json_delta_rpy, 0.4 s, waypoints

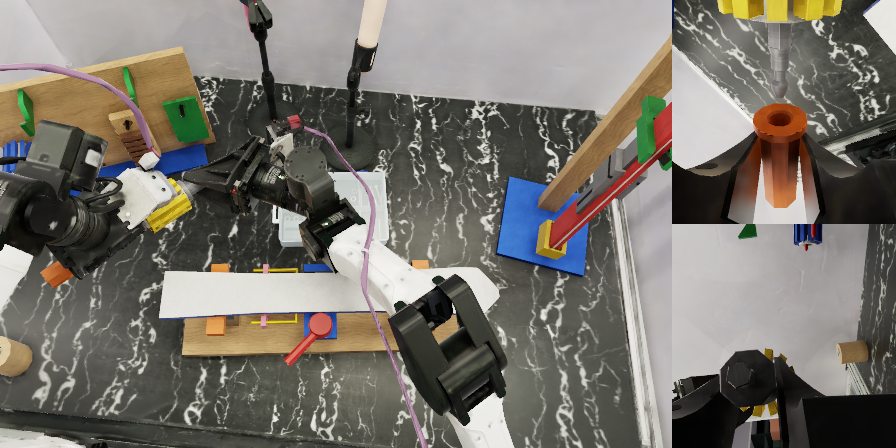R 417 194 217, 29 96 -3, -12 0 -99, 22. L 280 307 237, 29 8 -95, -66 -71 -26, 26. Camera 57 -41 893, 41 3 -91, 10 -100 1

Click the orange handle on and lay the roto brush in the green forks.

{"right": {"position": {"x": -0.3, "y": -1.0, "z": 2.1}, "rotation": {"roll": 0.0, "pitch": -0.4, "yaw": 0.3}, "grip": 0.00}, "left": {"position": {"x": 11.8, "y": -9.0, "z": -0.3}, "rotation": {"roll": -0.1, "pitch": 0.0, "yaw": -0.8}, "grip": 0.00}}
